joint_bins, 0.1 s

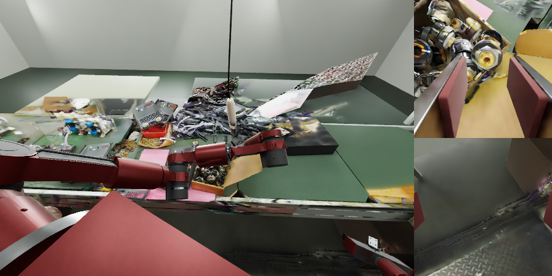R joints 110 -78 -86 -77 18 54 -9, 613 -407 -84, 70 3 -71, 2 -100 -2, 92. L joints -134 -109 150 -70 6 121 -111, 618 184 146, 33 48 -81, 86 -51 4, 30. Torso joints 553. Base. Head 29 40. Camera 83 30 704, 67 36 -65, 48 -88 1

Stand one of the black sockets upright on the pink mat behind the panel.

128 128 128 128 128 128 128 254 128 128 128 128 128 128 128 80 128 128 128 128 128 128
